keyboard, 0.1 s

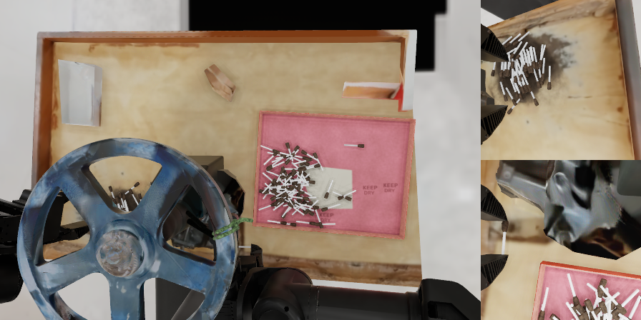R -91 860 -211, -1 100 9, 100 0 9, 39. L -387 780 -115, 25 97 -5, 19 0 98, 52. Camera 874, -11 99 -2, 99 11 0

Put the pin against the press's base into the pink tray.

R> d6 r12 s2 x5
